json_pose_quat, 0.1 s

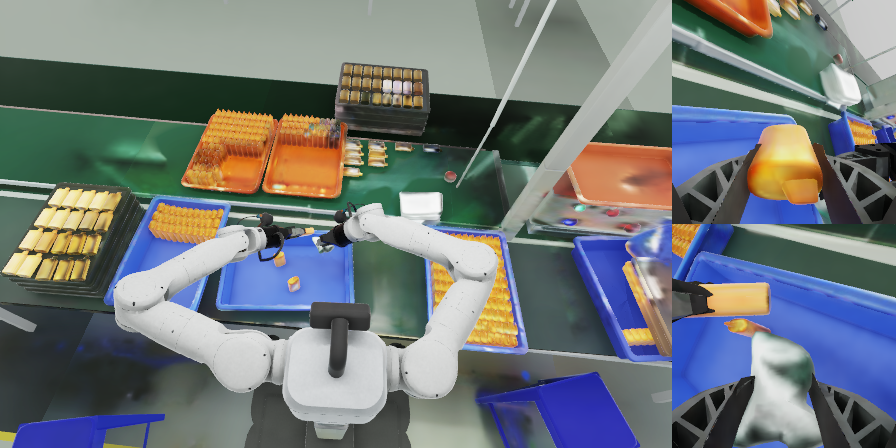R 458 66 169, 13 61 -78, 47 -73 -49, 41. L 484 145 192, 51 -71 -50, -18 -65 74, 40. Camera -189 10 1273, 55 1 -83, 5 -100 2
{"right": {"position": [0.458, 0.066, 0.169], "rotation": [0.299, -0.921, -0.210, -0.136], "gripper": 0.041}, "left": {"position": [0.484, 0.145, 0.192], "rotation": [0.418, 0.865, 0.030, 0.278], "gripper": 0.040}}

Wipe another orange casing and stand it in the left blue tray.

{"right": {"position": [0.461, 0.069, 0.170], "rotation": [0.300, -0.920, -0.210, -0.135], "gripper": 0.000}, "left": {"position": [0.483, 0.144, 0.191], "rotation": [0.467, 0.840, 0.206, 0.185], "gripper": 0.000}}
